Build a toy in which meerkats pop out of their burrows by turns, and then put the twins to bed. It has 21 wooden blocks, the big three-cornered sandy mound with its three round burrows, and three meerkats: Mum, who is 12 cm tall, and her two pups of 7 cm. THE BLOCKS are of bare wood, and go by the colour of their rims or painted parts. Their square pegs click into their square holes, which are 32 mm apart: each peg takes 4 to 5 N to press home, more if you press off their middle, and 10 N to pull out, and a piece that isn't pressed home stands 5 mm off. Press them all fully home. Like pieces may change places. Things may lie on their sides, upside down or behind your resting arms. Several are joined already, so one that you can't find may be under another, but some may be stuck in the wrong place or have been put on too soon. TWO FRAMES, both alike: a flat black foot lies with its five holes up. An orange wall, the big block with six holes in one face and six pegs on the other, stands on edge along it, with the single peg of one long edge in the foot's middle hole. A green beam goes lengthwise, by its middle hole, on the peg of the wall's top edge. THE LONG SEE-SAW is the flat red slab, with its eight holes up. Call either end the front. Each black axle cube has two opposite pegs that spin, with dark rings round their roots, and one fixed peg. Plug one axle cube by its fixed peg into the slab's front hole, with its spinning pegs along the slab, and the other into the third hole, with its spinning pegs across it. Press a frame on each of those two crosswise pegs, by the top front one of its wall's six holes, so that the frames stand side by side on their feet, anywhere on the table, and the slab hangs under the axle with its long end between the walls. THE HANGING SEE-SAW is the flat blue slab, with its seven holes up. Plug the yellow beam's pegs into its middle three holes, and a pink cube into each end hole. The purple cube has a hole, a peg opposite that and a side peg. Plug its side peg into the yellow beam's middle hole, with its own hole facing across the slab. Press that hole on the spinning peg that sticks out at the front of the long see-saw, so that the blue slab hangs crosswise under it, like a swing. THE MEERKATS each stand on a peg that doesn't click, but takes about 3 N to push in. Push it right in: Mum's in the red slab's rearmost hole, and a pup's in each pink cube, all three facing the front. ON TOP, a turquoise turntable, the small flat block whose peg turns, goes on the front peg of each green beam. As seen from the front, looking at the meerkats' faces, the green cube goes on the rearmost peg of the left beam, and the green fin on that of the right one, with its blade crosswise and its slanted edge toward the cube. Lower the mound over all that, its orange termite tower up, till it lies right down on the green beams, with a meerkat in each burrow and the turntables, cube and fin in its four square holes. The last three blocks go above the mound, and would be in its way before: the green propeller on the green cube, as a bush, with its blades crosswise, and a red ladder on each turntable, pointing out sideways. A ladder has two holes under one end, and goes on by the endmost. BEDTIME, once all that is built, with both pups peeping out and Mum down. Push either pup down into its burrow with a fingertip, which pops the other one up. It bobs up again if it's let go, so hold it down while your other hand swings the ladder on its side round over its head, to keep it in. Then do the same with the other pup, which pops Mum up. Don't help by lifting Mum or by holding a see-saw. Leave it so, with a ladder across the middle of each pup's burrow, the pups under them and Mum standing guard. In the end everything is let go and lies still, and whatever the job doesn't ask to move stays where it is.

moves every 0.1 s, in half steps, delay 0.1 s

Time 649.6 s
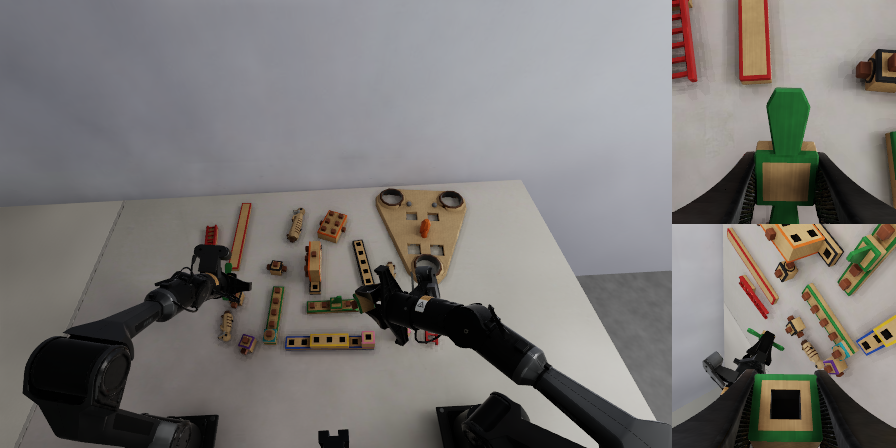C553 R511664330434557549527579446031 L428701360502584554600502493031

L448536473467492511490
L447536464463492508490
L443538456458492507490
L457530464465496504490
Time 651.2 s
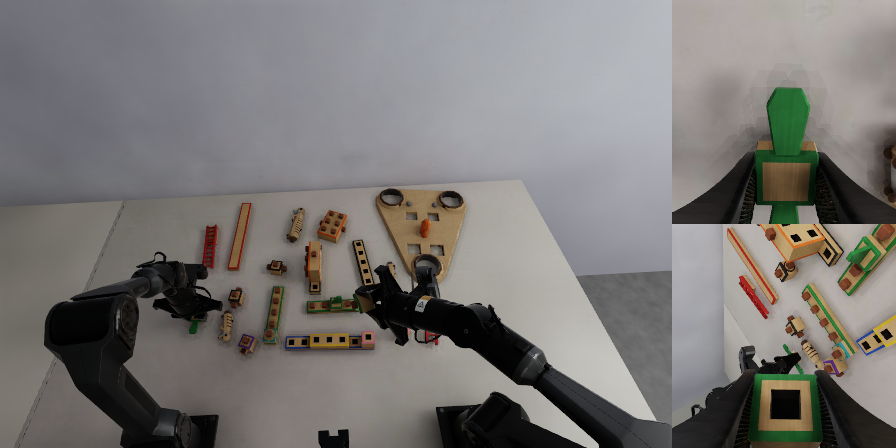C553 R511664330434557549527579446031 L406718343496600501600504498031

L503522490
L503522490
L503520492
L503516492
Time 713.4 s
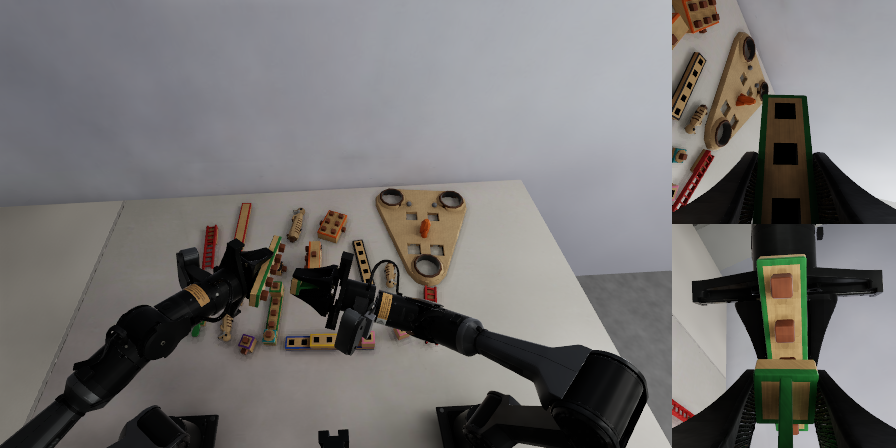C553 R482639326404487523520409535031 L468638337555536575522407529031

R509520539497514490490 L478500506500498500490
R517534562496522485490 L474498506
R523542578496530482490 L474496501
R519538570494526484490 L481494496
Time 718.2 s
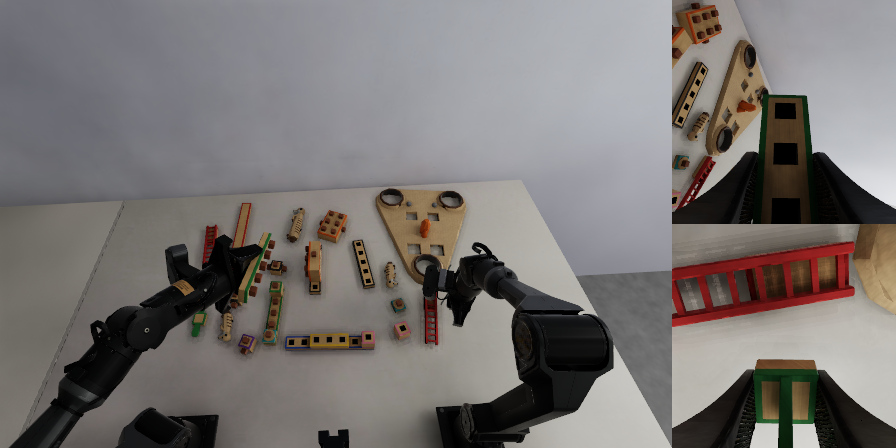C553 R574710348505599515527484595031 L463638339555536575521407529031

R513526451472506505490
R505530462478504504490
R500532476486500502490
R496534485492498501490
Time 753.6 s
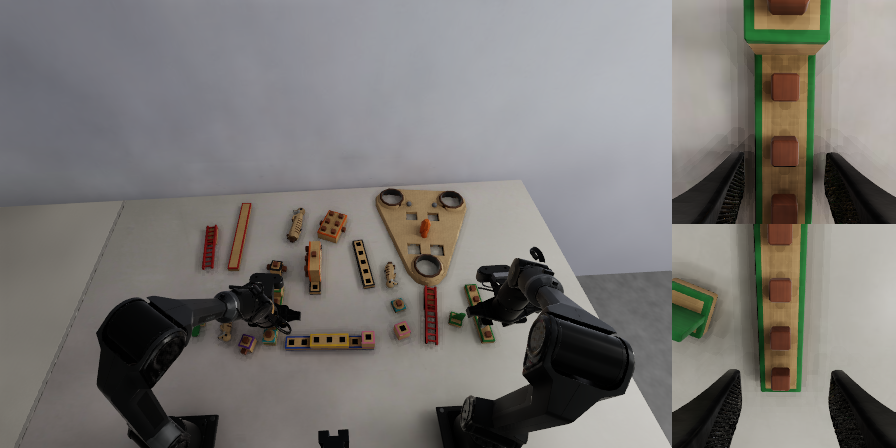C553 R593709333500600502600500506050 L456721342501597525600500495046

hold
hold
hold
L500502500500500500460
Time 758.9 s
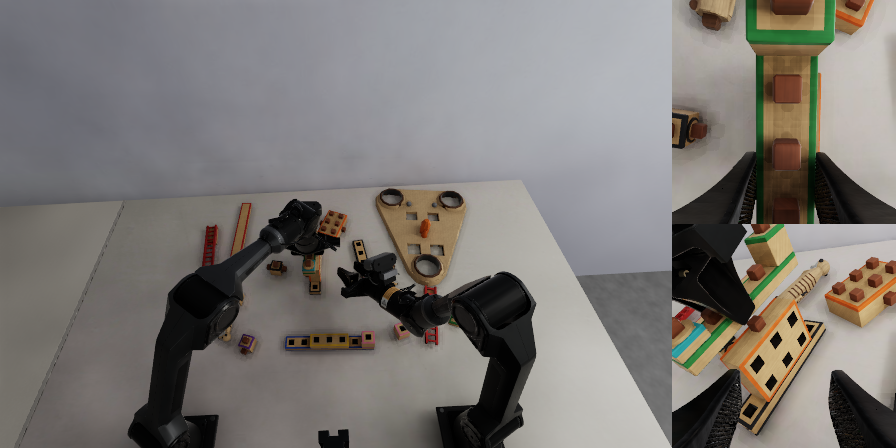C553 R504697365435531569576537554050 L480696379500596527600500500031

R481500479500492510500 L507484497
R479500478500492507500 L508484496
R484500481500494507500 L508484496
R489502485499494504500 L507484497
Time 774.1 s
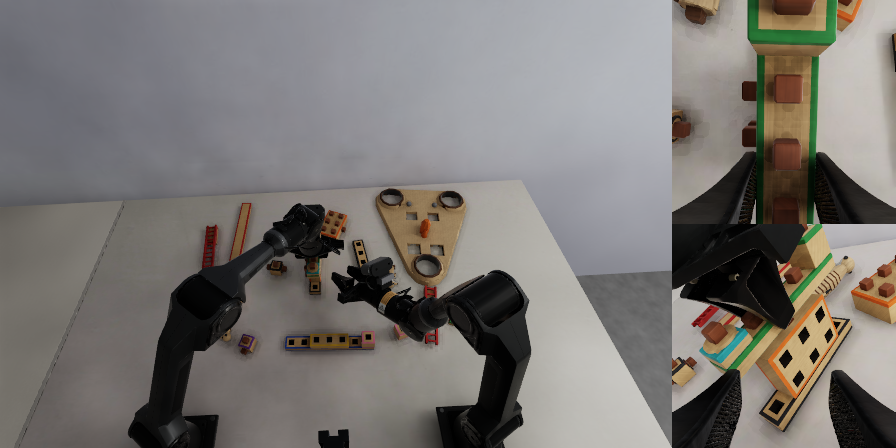C553 R501697362430528566571541557050 L483699378501596527600498501031

L497516490492500504490
L497516490494500505490
L494514491494500505490
L495514489494500505490
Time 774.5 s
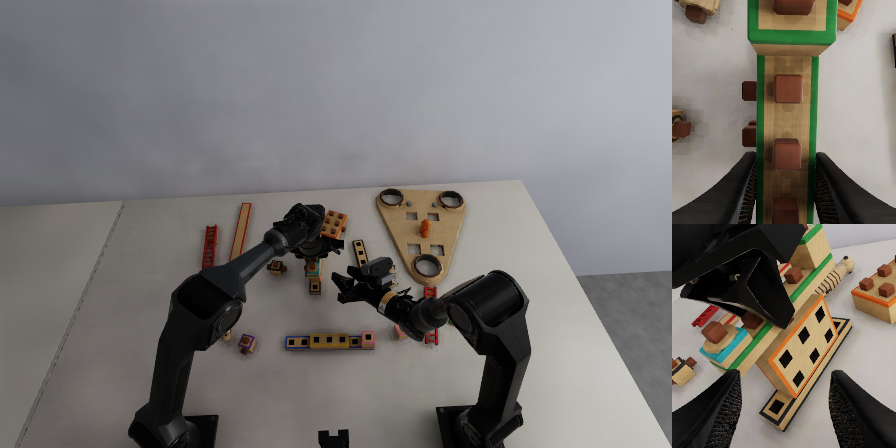C553 R501697362430528566571541557050 L483699378501596527600499501031

L495516489494500505490
L495516489492500504490
L495516489492500504490
L495516489494500505490
L494514491494500505490
L495516489494500505490
L497506493496500502490
L498498496
L498494496497500500490
L497492498
L497488498
L497484498
L498484499
L498486499
L498486499
L498484499
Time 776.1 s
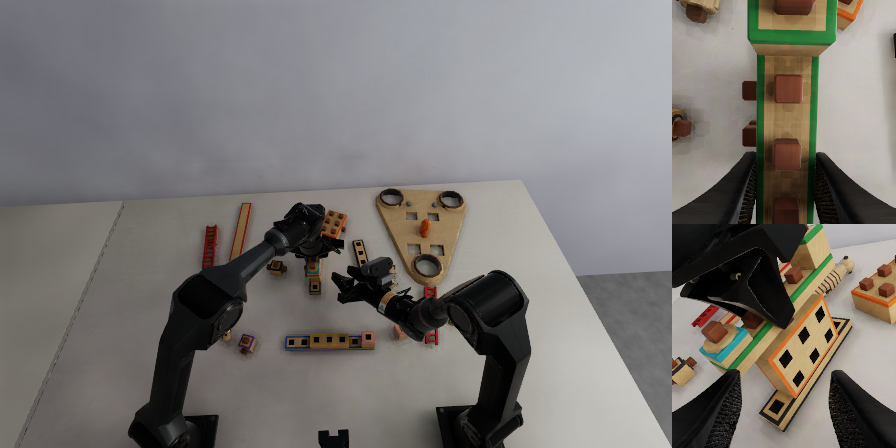C553 R501697362430528566571541557050 L483699378501596527600499501031

L498486499
L498486499
L498486499
L500486497
L500486497
L500486497
L498486499
L498486499
L500486500
L500486500
L500486500
L500490500
L498494499
L498498499499500502490
L498500496
L495504496
L496506499
L496506499
L494506498
L496506499
L496506499
L497506498
L497506498
L496506499
L496506499
L494506498
L494506498
L496506499
L497506498
L497506498
L490510493496500505490
L485514489494500508490
L483514490494500508490
L479514488494498508490
L480514490494500508490
L481516489494500508490
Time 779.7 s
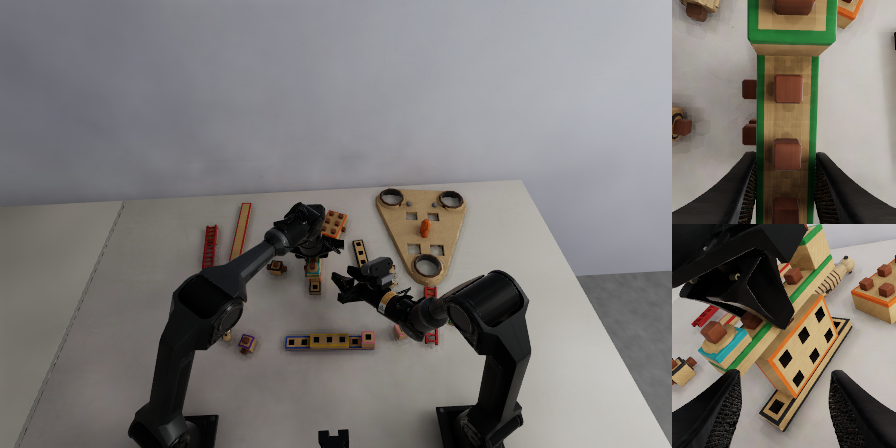C553 R501697362430528566571541557050 L483699378500597526600499501031

L483516490494500508490
L483514490494500508490
L489514492494500505490
L496514492495500504490
L500514493496500502490
L502514494
L499514494
L497514493
L495514494
L495514494
L496514495
L495514494
L495514494
L496514495
L495514494
L495514494
L495514494
L495514494
L495514494
L496514495
L498512496
L498512496
L498512496
L498512496
L498512496
L498512496
L498510496
L498510496
L498510496
L498512496
L490512493495500504490
L485514489493498507490
L481514489493498510490
L478516489493498510490
L479516488493498507490
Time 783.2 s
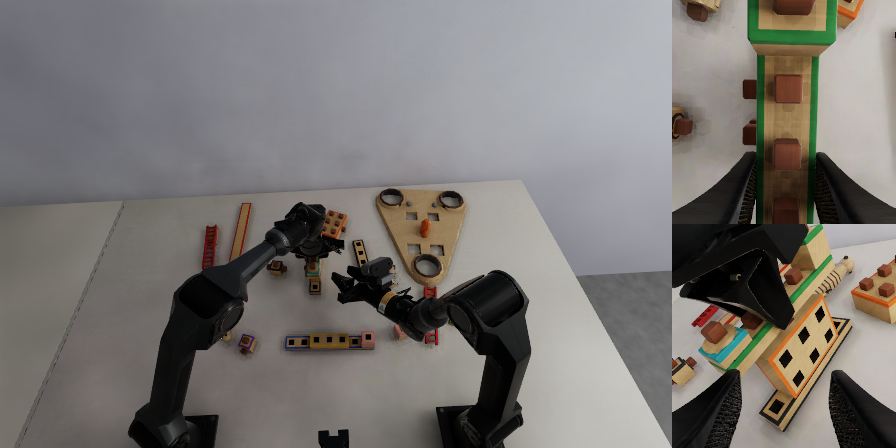C553 R501697362430528566571541557050 L483699378500597526600500501031

L479516488493498507490
L482518487493500507490
L482518487493500507490
L490512497498500503490
L497506510504502501490
L510508503501502496490
L522510494497502493490
L520510492497502493490
L509512487495500496490
L504516481491500499490
L502518477490500500490
L500518473489500502490
L500518480492500501490
L499516487494500501490
L496516492
L496516495496500502490
L497514493
L497514493
L497514493
L497516493
L497516493
L497514493
L497514493
L497514493
L497516493
L497514493
L497514493
L497514493
L497514493
L489514492494500505490
L479514488491500509490
L475516487491498509490
L473518486490498510490
L474518484490500510490
L476518482491500509490
L476518482491500509490
L476520482491500509490
L487510501499500504490
L497504518506502499490
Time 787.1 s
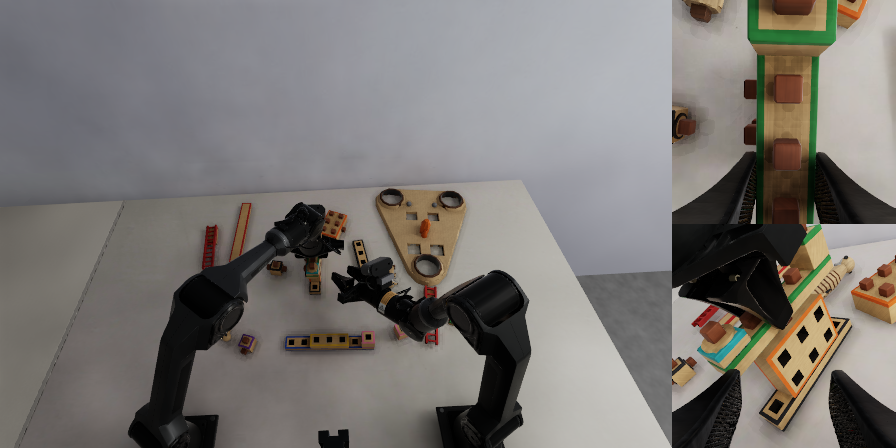C553 R501697362430528566571541557050 L482699378499597526600501501031

L516508504502502494490
L529508494500502490490
L527508493497502490490
L513514485494500495490
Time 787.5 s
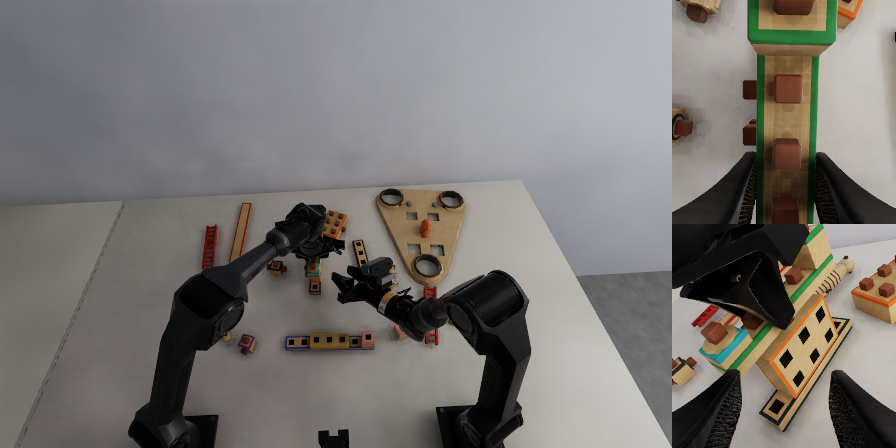C553 R501697362430528566571541557050 L483699378500596526600500501031

L508516476490500497490
L499520470487500501490
L497522466486498502490
L499520474489500502490
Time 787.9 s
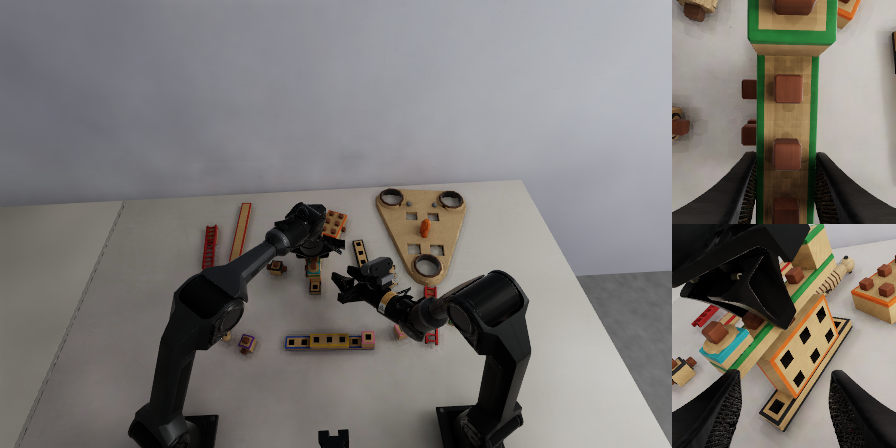C553 R501697362430528566571541557050 L483699378500597526600499501031

L500518480492500501490
L498516486493500503490
L497516490495500504490
L497516493496502502490
L497516493
L497516493
L496516492
L496516492
L496516492
L496516492
L496516492
L496516492
L496516492
L496516492
L496516492
L496516492
L496516492
L496506495499500502490
L497498498
L497494498
L497492498500502500490
L496488499
L496484499
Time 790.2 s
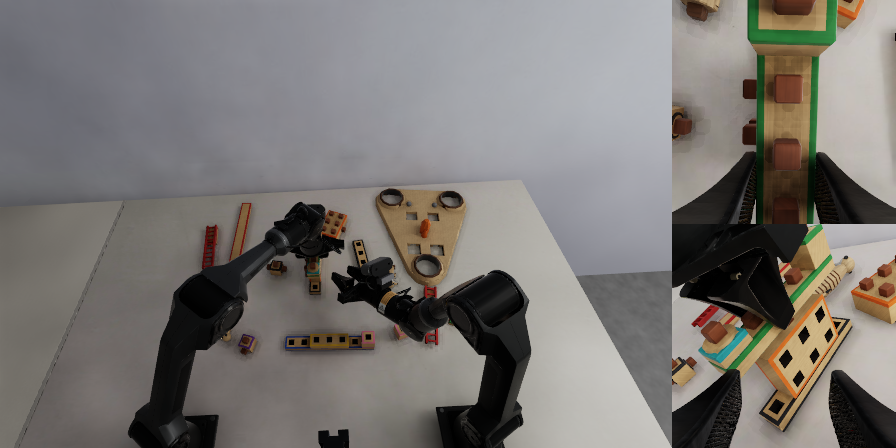C553 R501697362430528566571541557050 L483699378500597526600499502031

L496484499
L497486498
L497486498
L498486499
L497486498
L497486498
L497486498
L497486498
L497486498
L498486499
L498488499
L498488499
L500488500
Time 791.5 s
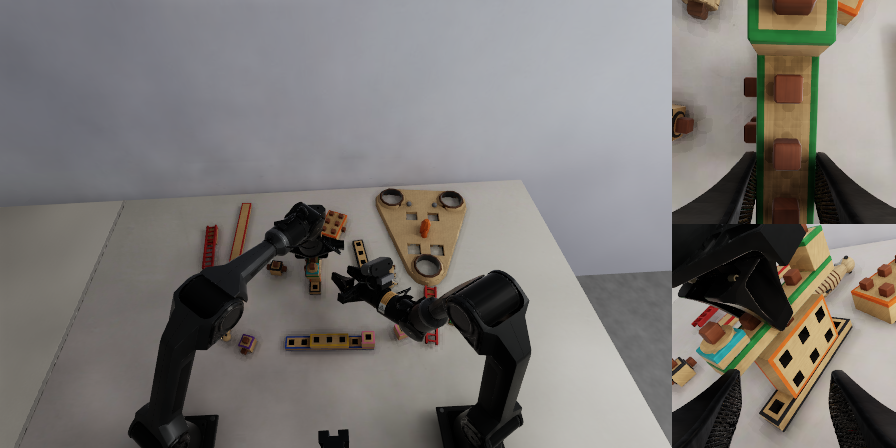C553 R501697362430528566571541557050 L483699378500597525600500501031

L500488500
L500488500
L502488501
L502488501
L502490501
L500490503
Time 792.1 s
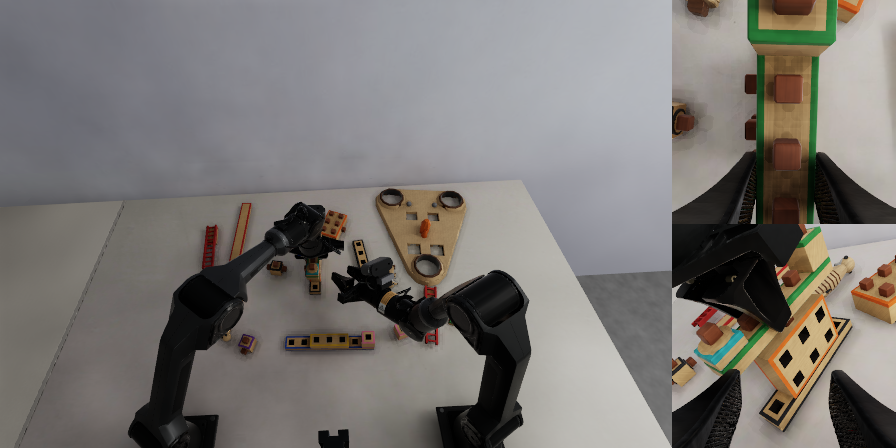C553 R501697362430528566571541557050 L483699377500597525600500501031

L502490504
L502490504
L502490504
L501492506
L501496506
L501498506
L500502507
L499504509
L499508509
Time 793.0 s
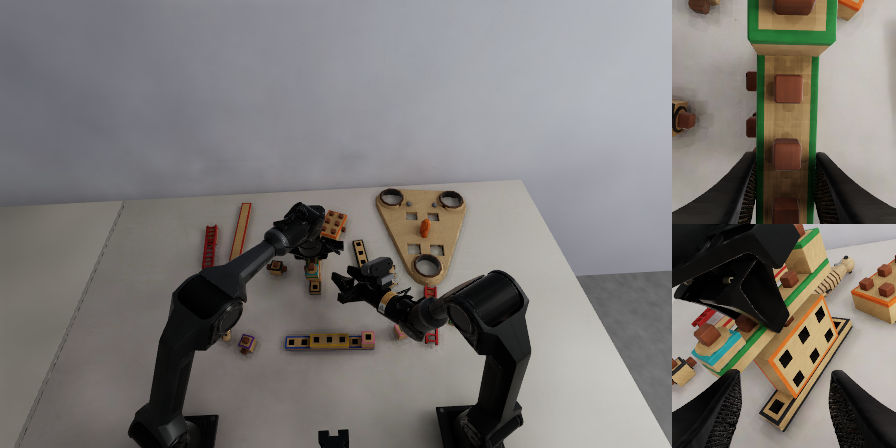C553 R501697362430528566571541557050 L482699377499597524600500501031

L499506509
L499506509
L499506509
L499506509
L499506509
L500506507
L499506504
L500506503
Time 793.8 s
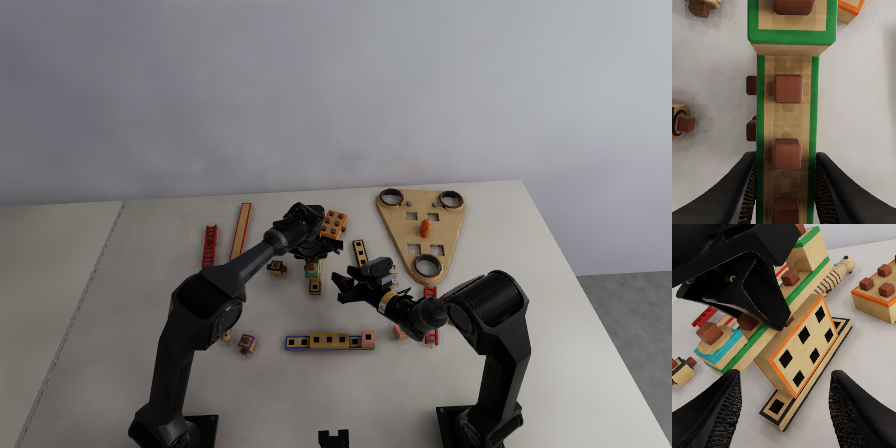C553 R501697362430528566571541557050 L482699377500597525600500501031

L500506503
L500506503
L500504503
L500504503
L500506503
L500506503
L500504503
L500504503
L500500503
L500496503
L500492503
L502488501
L500490503
L502490504
L502488504
L502490504
L502490504
L502488504
L502490504
L502490504
L502488504
L502488504
L502490504
L502490504
L502488504
L502492504
L502496504
L503500502
L503502502
L502506501
L503508502
L503508502
L503508502
L503508502
L503508502
L503508502
L502508501
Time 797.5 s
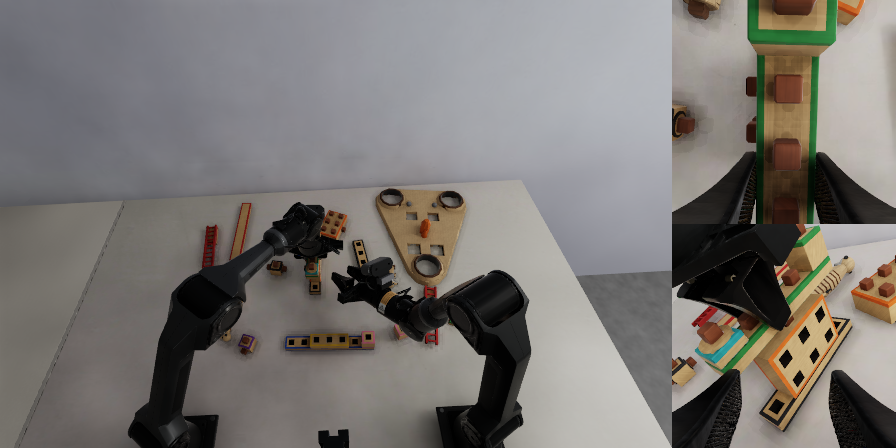C553 R501697362430528566571541557050 L482699378500597525600499501031

L501504498
L503494500
L503494500
L503494500
L503494500
L503494500
L501494498
L499510492496498502490
L494526484491498506490
L491542474485498507490
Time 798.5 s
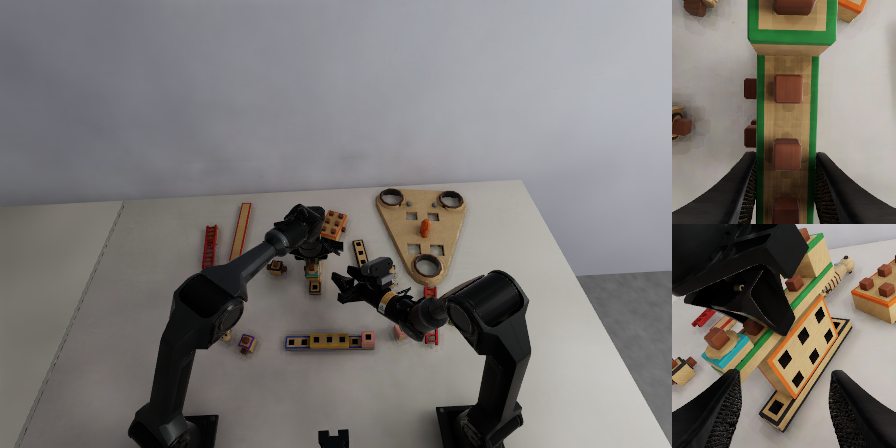C553 R501697362430528566571541557050 L482701378500597525600500501031

L486556465480496510490
L484556464480496510490
L484560461477496511490
L484558461479496509490
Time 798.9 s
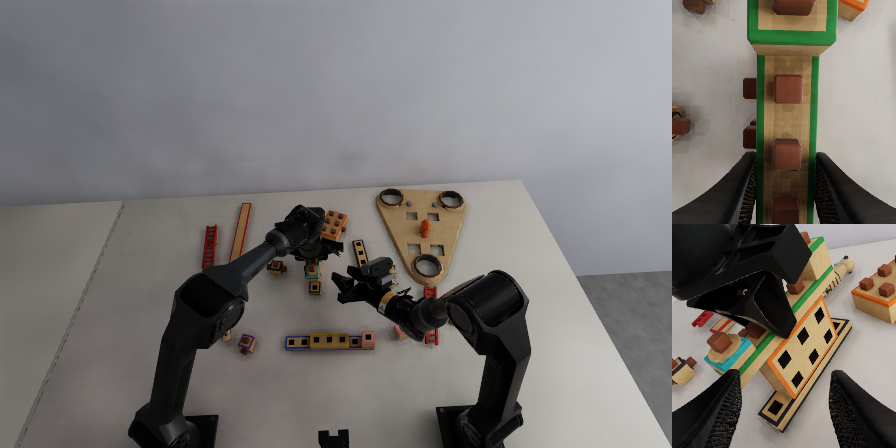C553 R501697362430528566571541557050 L482701378500597524600500501031

L484556464480496510490
L493526485492498504490
L501492508506500499490
L499498504
L497506498
L498506496
L498506499
L498504499
L497504498
L498506499
L498506499
L500504497
L500504497
L498506499
L497506498
L497504498
L498504499499500502520
L500506497499500502520
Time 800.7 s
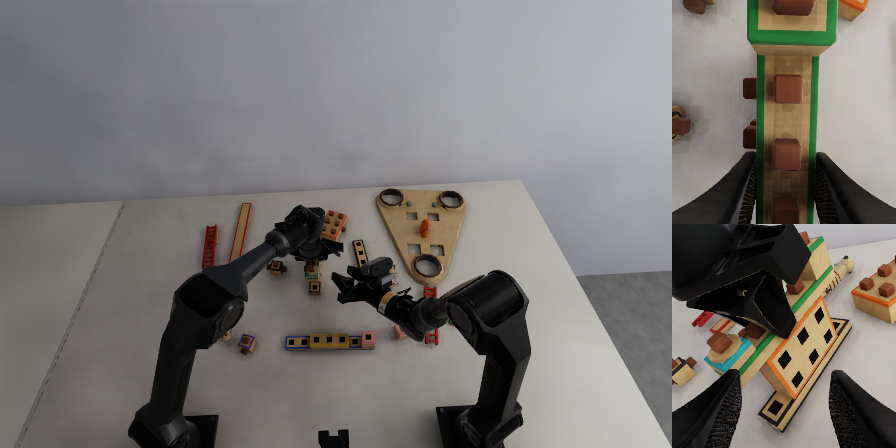C553 R501697362430528566571541557050 L482701378500597525600500501033

L500504497499500502515
L502492501
L504480505
L504480505
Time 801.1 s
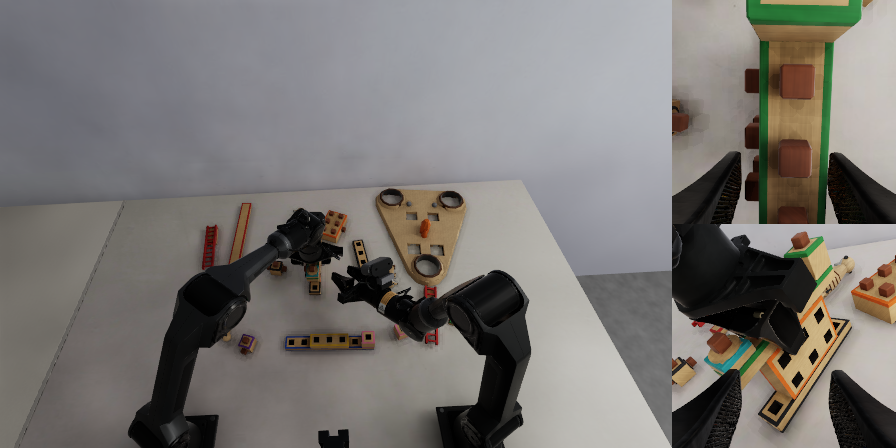C553 R501697362430528566571541557050 L481705377498598522600502501050

L504480505
L504480505
L504480505
L504478505
L504480505
L504482505
L504482505
L504480505
L502480504
L504482505
L504482505
L502482504
L502482504
L504482505
R506506499496502492500 L505466504507500497500
R510512500492504484500 L505452504510500497500
R522520496485506472500 L506436499511500495500
R531522495484508464500 L503426492511502495500
R540520489479508460500 L494412495512500494500
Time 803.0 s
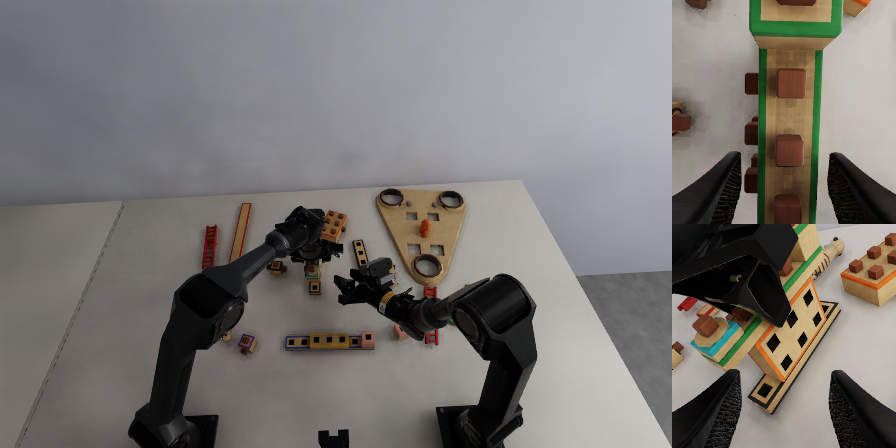C553 R503700361435538565575537554050 L482700377500597525600500502050

R546518484478508459500 L486404499513498492500
R533510489484506471500 L486428502512498494500
R533506485486506475500 L479428509512496494500
R534502480485506477500 L470424518513492492500
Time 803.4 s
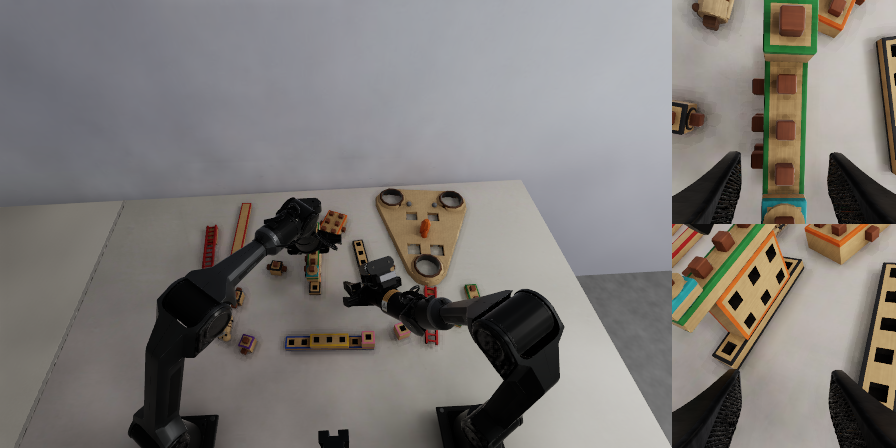C553 R509703358446556562583527548050 L482690376503595530600496502050

R535500478483506476500 L465418522514492491500
R540500472481506474500 L461408524517492490500
R545498465479504475500 L462402525518492488500
R543498464480504476500 L464408523517492490500
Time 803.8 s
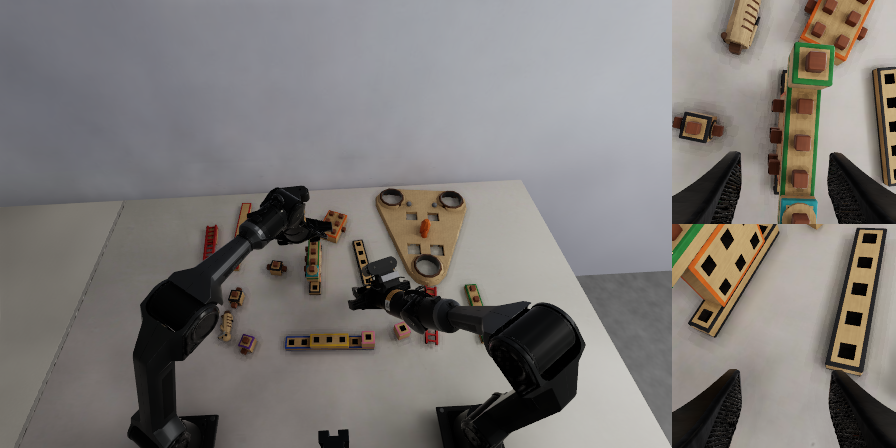C553 R516704354457570557588519543050 L476680380505593536599492507050

R546496457478504476500 L463406520518492488500
R552492449475504472500 L460404518518492488500
R544490453478504476500 L466416513516494492500
R546488447476504478500 L471424509515496493500
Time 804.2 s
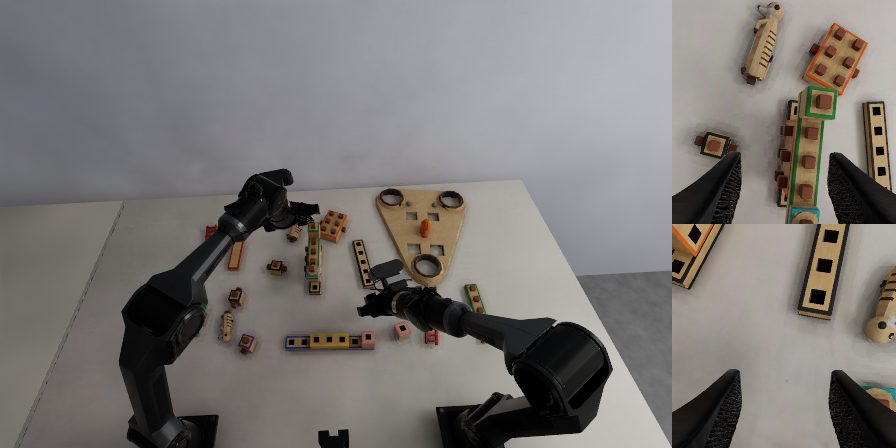C553 R523704348468581550591513539050 L471670383507590543599487511050

R550486440476504478500 L474432506513496492500
R546486442477504481500 L478440504512496494500
R544486443477504481500 L486452502509498494500
R537486448480502483500 L493464500507500497500
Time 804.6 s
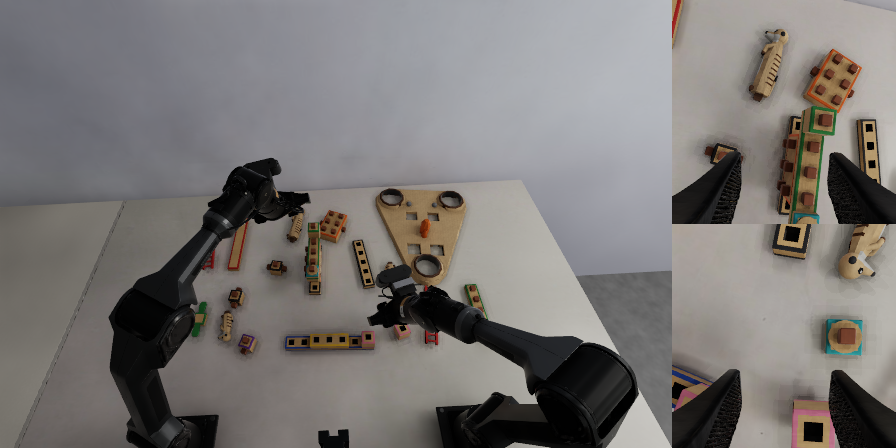C553 R531702339480590539593505536050 L466662385508587548598483513050

R531484453482502487500 L496472499
R526486460485500489500 L497474498
R522488466489500492500 L498474499
R515490476492500494500 L498474499
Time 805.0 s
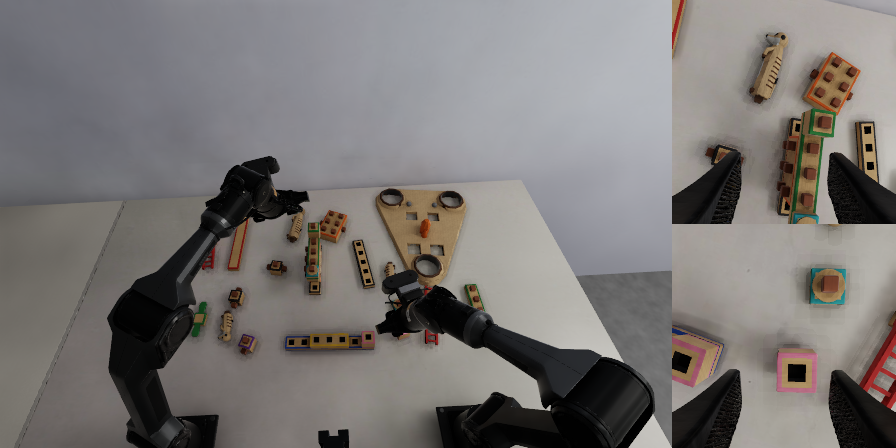C553 R537700331488595529594501535050 L466661385508587549598483514050

R509498484494500495500 L498474499
R505504489 L498474499
R504508491497500498500 L498476499
R504514491494500498500 L498476499
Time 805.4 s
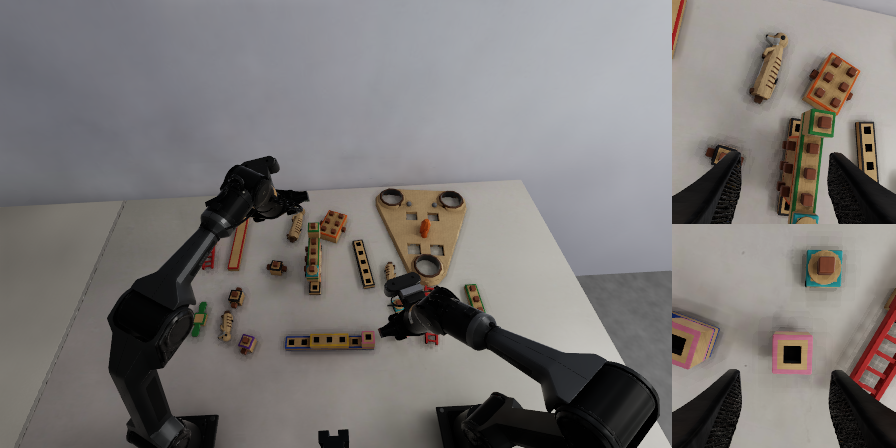C553 R539700329490596527594500535050 L466660385508587549598483514050

R507518490494500498500 L498476499
R504516491495500496500 L498476499
R504512495 L498476499
R502506497 L498478499
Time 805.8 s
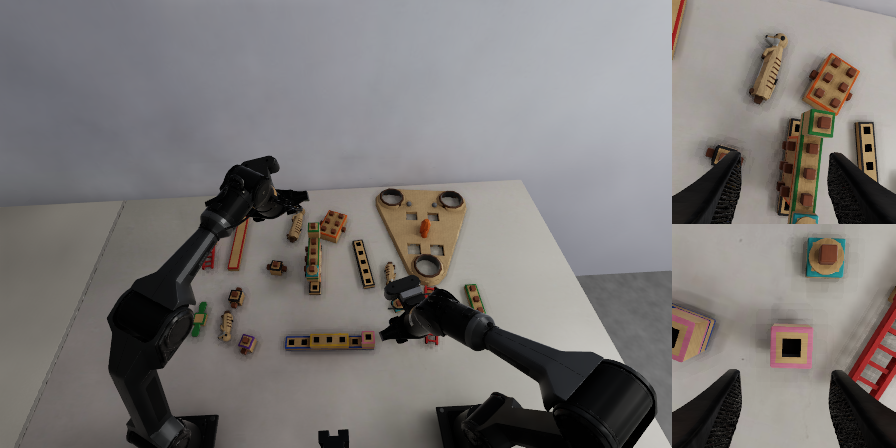C553 R539702327491596525593500536050 L466660385509587549598483513050

R501504498 L498484499
R501504498 L498492499
R501504498
hold
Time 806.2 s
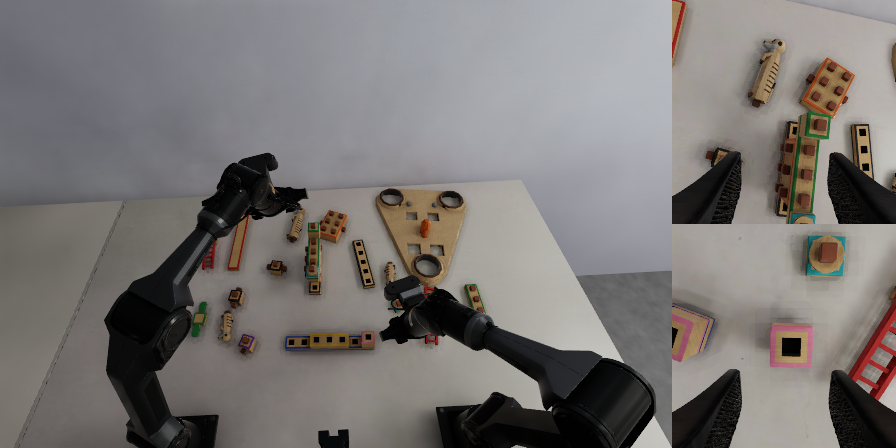C553 R539702327491597525594499535050 L466658385509586551598482513050

R501504498
R501504498
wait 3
R501510506
R502516511501502498500
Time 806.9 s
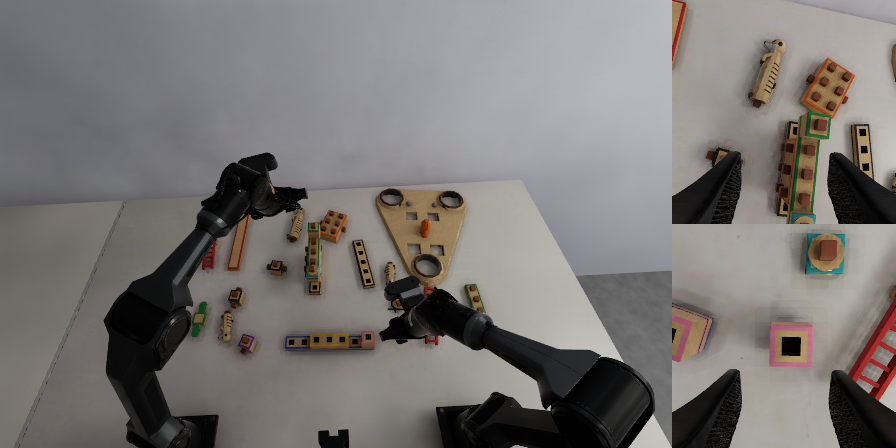C553 R539703327492597524594500535050 L466657385509586551598482513050

R501528516
R500536517
R499538514
R498534513
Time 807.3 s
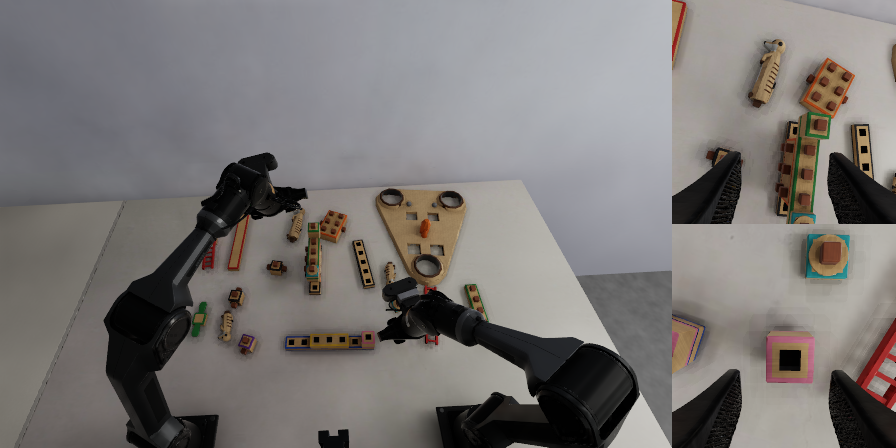C553 R539708329492597524594499535050 L466657385509586551598482513050

R499526512
R501518508
R501514508
R501514506
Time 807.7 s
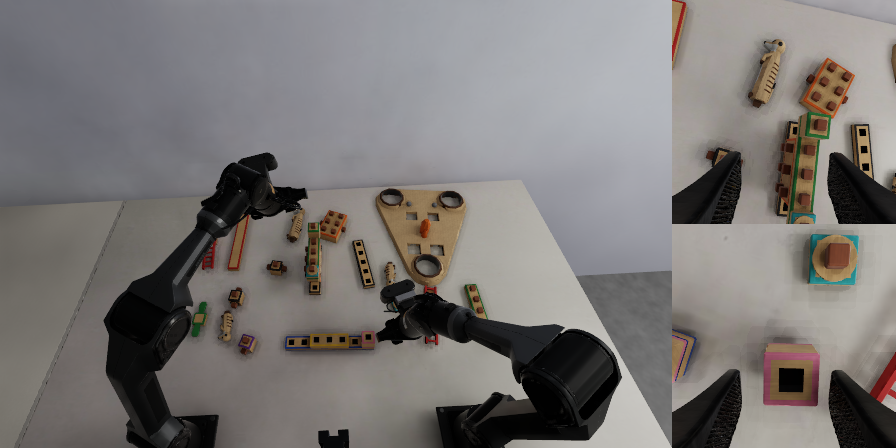C553 R538712330492597524594499535050 L466657385509586551598482513050

R501516506
R501512506
R501512506
R503512507
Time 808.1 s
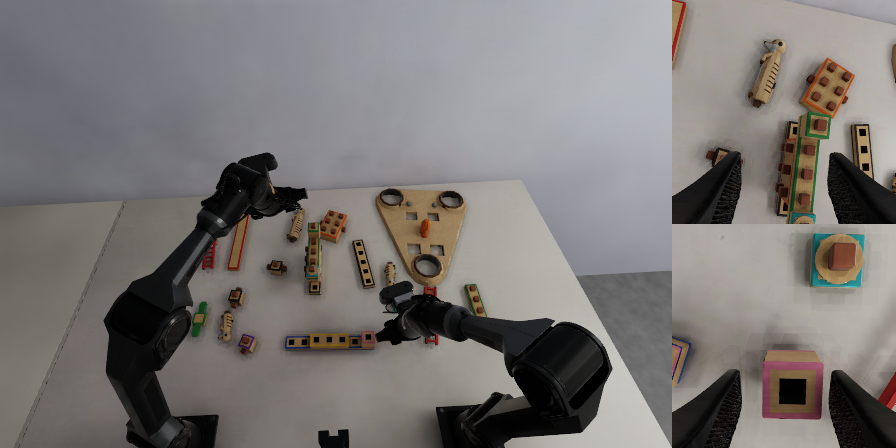C553 R538715331492597524594499535050 L466657385509586551598482513050

R504508505
R503504502
R503502502
R504500501
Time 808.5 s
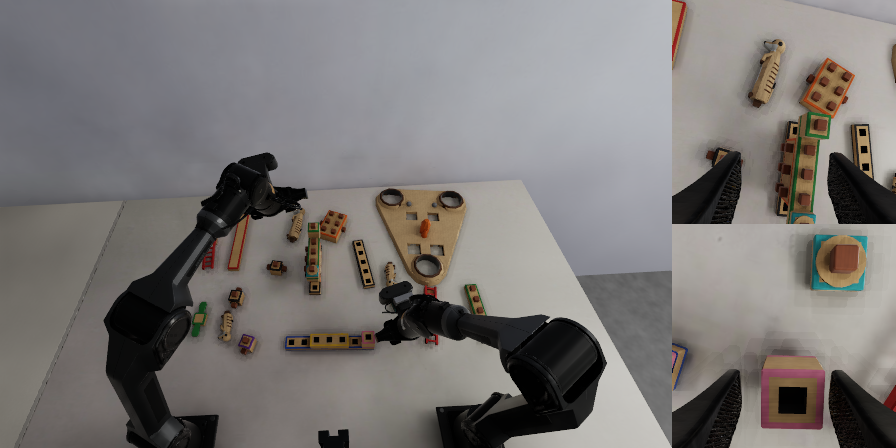C553 R538716331492597525594499535050 L466657385509586551598482513050

hold
hold
hold
hold
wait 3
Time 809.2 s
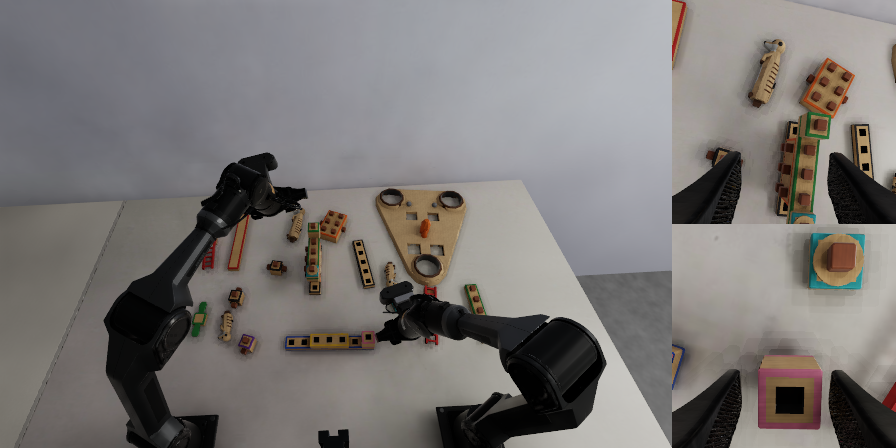C553 R538716331492597525594499534050 L466657385509586551598482513050

hold
R500500500500500500460
R500500500500500500460
R500500500500500500465
R500500500500500500470
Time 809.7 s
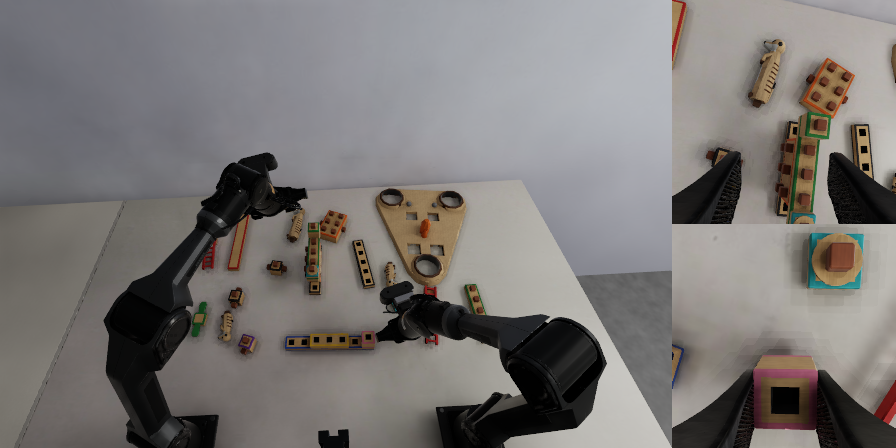C553 R538716331492597525594499534031 L466657385509586551598482513050

R500500500500500500470
R500500500500500500470
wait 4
R500490500 L489520492493502500500
R500480500 L474540484486504499500
R495458504500498500490 L461562472477506498500
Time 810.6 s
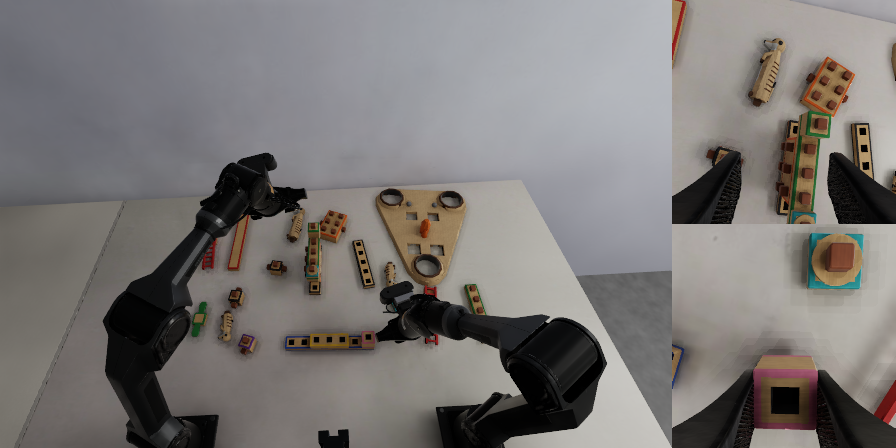C553 R539716331492597525594499534031 L465658384510586549598482512050

R489440509500496500490 L458574465472506497500
R483434510500494500490 L461570465472506497500
R466434513500486500490 L465566460475506494500
R451436517500478500490 L464566454473506493500
